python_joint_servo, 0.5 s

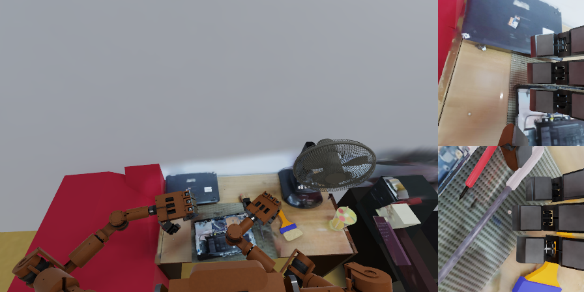R joints 128 -108 -133 -55 -72 95 79, 507 -224 20, -5 16 -99, 19 97 15, 13, tips -136 -59 125, -124 -85 118, -88 -100 115, -68 -127 103. L joints -126 -39 -40 102 -135 -37 -88, 412 194 166, 3 25 -97, 87 -48 -9, 37, tips -135 63 125, -131 104 124, -107 130 124, -84 155 114. Camera -61 17 1226, 67 -3 -74, -6 -100 -1
right.servo_j([2.237, -1.879, -2.317, -0.968, -1.262, 1.659, 1.377])
right.gripper.move(0.013)
right.move_thumb(-0.136, -0.059, 0.125)
right.move_index(-0.124, -0.085, 0.118)
right.move_middle(-0.088, -0.100, 0.115)
right.move_ring(-0.068, -0.127, 0.103)
left.servo_j([-2.195, -0.680, -0.701, 1.784, -2.361, -0.651, -1.527])
left.gripper.move(0.037)
left.move_thumb(-0.135, 0.063, 0.125)
left.move_index(-0.131, 0.104, 0.124)
left.move_middle(-0.107, 0.130, 0.124)
left.move_ring(-0.084, 0.155, 0.114)

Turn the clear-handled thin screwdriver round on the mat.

right.servo_j([2.271, -1.863, -2.391, -0.952, -1.186, 1.703, 1.397])
right.gripper.move(0.012)
right.move_index(-0.124, -0.085, 0.119)
right.move_middle(-0.087, -0.100, 0.114)
right.move_ring(-0.068, -0.126, 0.103)
left.move_ring(-0.084, 0.156, 0.114)
